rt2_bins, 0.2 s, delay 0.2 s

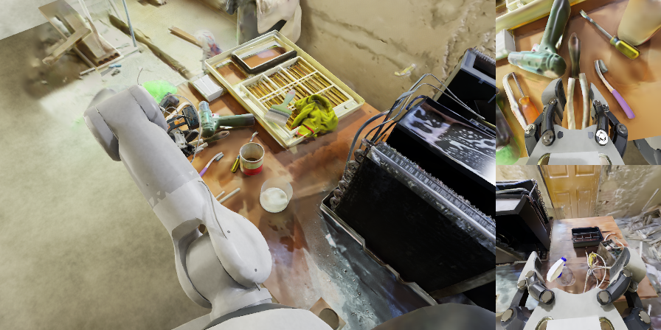R 457 -349 401, 93 26 -27, 26 -96 -1, 126. L 55 732 52, 75 17 -64, 8 -98 -16, 44. Camera -22 79 865, 20 52 -83, 93 -36 0

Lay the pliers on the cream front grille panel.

0 128 128 128 128 128 128 0 128 128 128 128 128 128 255
